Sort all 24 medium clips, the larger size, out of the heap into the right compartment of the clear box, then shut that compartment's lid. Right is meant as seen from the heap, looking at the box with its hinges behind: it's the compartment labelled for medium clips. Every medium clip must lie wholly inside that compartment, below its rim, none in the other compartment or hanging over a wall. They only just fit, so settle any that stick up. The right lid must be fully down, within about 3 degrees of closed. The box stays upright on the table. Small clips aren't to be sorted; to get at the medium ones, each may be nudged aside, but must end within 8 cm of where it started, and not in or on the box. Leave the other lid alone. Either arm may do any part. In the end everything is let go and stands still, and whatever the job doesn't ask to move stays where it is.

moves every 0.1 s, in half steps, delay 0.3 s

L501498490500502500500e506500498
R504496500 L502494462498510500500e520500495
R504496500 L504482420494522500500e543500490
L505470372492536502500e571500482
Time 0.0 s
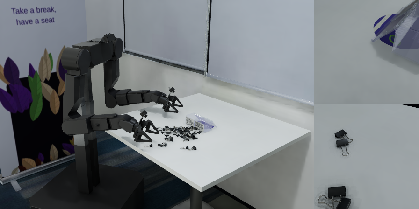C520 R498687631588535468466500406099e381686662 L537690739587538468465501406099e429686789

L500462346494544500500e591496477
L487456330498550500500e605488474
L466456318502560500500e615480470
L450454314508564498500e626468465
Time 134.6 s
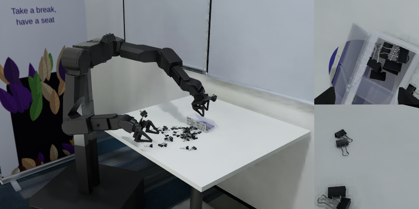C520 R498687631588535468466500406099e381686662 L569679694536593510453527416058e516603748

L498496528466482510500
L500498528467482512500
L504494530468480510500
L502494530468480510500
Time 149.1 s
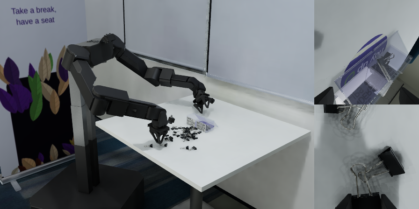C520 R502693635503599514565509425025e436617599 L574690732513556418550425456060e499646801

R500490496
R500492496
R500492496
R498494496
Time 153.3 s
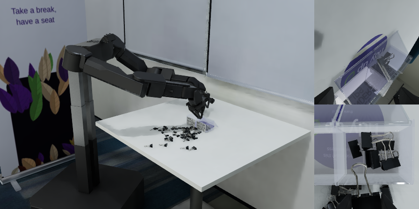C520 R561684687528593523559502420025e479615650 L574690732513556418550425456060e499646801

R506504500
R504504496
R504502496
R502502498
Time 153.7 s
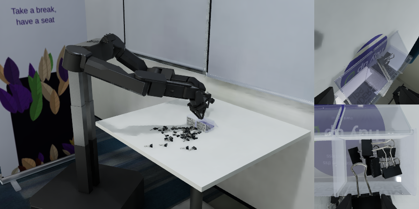C520 R563685689528593523559502419025e480614654 L574690732513556418550425456060e499646801

hold
hold
R502500504
hold
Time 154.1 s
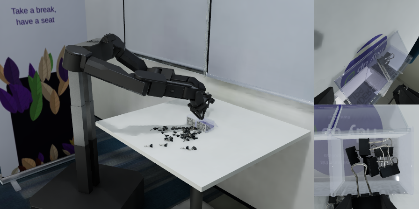C520 R563685688528594522559502419025e480614655 L574690732513556418550425456060e499646801

R502498496
R502500494
hold
hold
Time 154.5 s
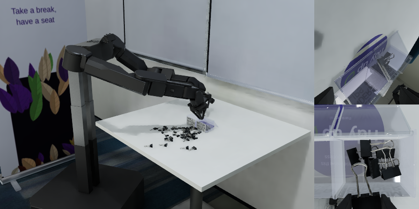C520 R563685689528594521559501419025e480614656 L574690732513556418550425456060e499646801

hold
hold
R502502500496510496500
R506504502494522492500
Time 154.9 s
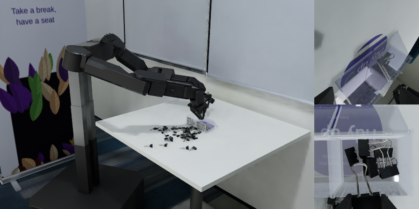C520 R563685688528594521559501419025e480614655 L574690732513556418550425456060e499646801

R499506516496520492500
R497510514494518494500
R493520514496518494500
R493524514496522494500
R491518519500510498500
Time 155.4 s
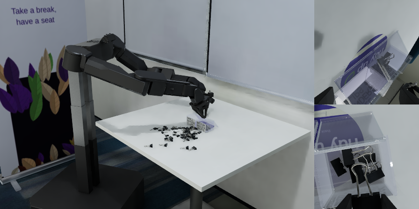C520 R567683687538592509543491410025e480615654 L574690732513556418550425456060e498646801

R489514519
R493508516
R493510514
R493510512
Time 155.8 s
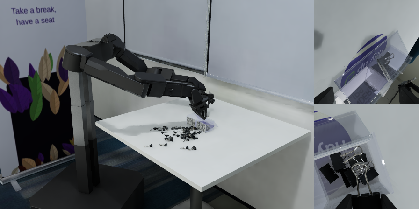C520 R567685686541591502532487406025e479617655 L574690732513556418550425456060e498646801

R493510512
R493520510
R496526506
R498524502
R500518492
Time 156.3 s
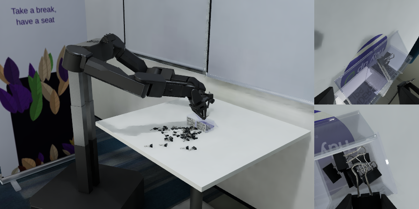C520 R567685687541591503533488406025e479617655 L574690732513556418550425456060e498646801

R501510490498502502514
R501506490498502502505
R500504494
R500502494
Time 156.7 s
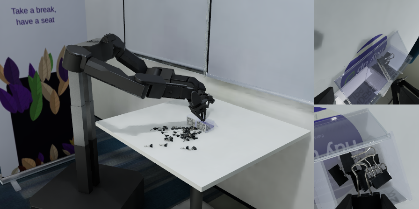C520 R566688689541591504534489407027e479619656 L574690732513556418550425456060e498646801

R498494492
R497486490
R496472492
R493464486
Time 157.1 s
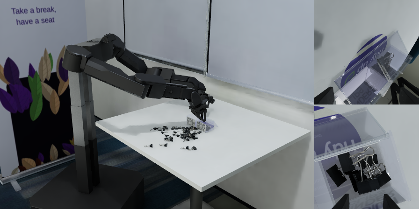C520 R566689688540591504534489407030e479619657 L574690732513556418550425456060e498646801

R474464467502506500511
R460464456504510502511
R456470458506508502507
R454482462506508504500
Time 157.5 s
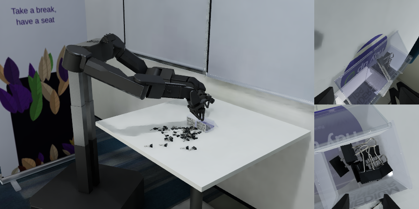C520 R562686687538592501532488406034e477619650 L574690732513556418550425456060e498646801

R448492467506510506500
R446496461506512506500
R458504470506508504500
R458504468506508504500
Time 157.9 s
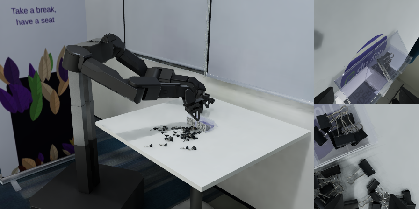C520 R555683678536593500525490404041e473619639 L574690732513556418550425456060e498646801

R452500463506514506500
R443500455506514508500
R460502462504510506500
R460502464504510504500
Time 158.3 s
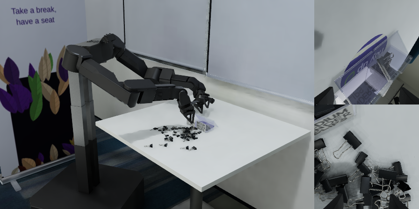C520 R545683670533595499516494401041e466621628 L574690732513556418550425456060e498646801

R452500465506512506500
R439502455506514508500
R460502458502512504500
R462500466504510504500
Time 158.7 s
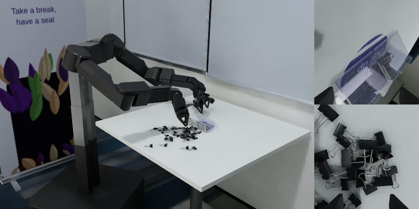C520 R536684662528596499508497400041e460622621 L574690732513556418550425456060e498646801

R454500464504512506500
R441502453504516506500
R458502456502512504500
R460500468504512506500
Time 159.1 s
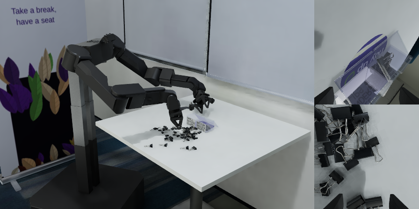C520 R527685655524597498499498400041e454623614 L574690732513556418550425456060e498646801

R460498472504514506500
R458500468504512506500e471486474
R462502462502514506500e473482473
R476496467498508502500
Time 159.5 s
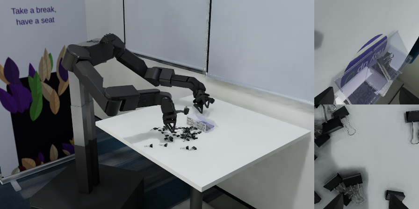C520 R519686647520598497489499401041e447623608 L574690732513556418550425456060e498646801

R487498483500506500500
R487504485500508502500
R489506485500508502500
R489506487500508502500
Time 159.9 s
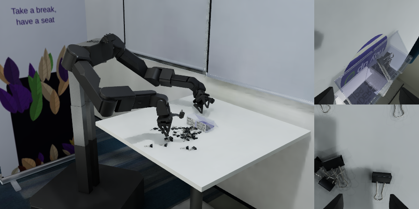C520 R513688642516599497482500402041e444622605 L574690732513556418550425456060e498646801

R487510487502508504500
R487512487502508504500
R487510483500508504500
R491506482500506502500e496492494
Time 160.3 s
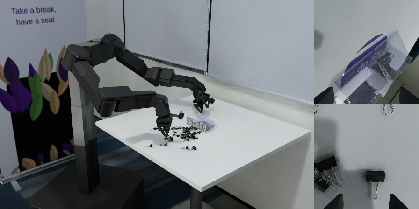C520 R512689641516599496478500402041e443622605 L574690732513556418550425456060e498646801

R493504484
R497500482
R501496486
R501496486
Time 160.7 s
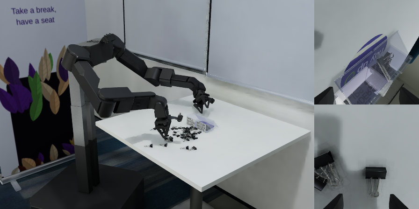C520 R510691641514599497476501403041e442623605 L574690732513556418550425456060e498646801

R501496488
R501496488
R501496488
R502494492
R502494496
R502496500
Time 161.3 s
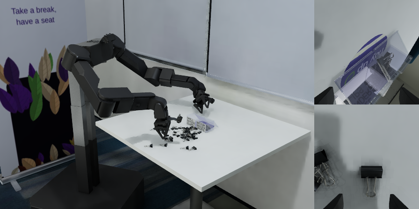C520 R509692639513599497475500403041e442623604 L574690732513556418550425456060e498646801

hold
hold
hold
R500520500
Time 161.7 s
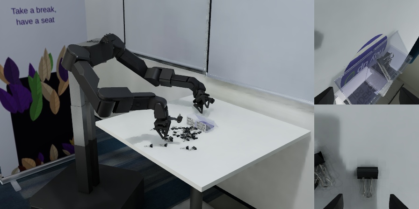C520 R510691638513599496474500403041e442623604 L574690732513556418550425456060e498646801

R502534498502498502500
R498534498
R494538500
R498536508
R501534510
R501528512
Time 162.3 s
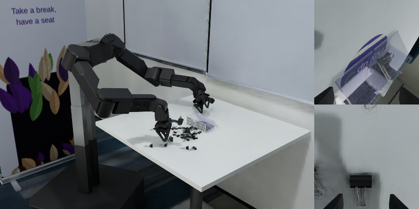C520 R511694636514599496474500403041e442624604 L574690732513556418550425456060e498646801

R497520512
R497514512
R497512512
R497510512
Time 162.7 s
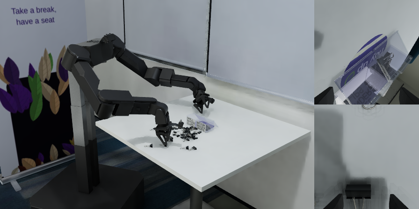C520 R511698636514599496474499403041e442625605 L574690732513556418550425456060e498646801

R497510512
R497510512
R497510510
R498504506
R502506502
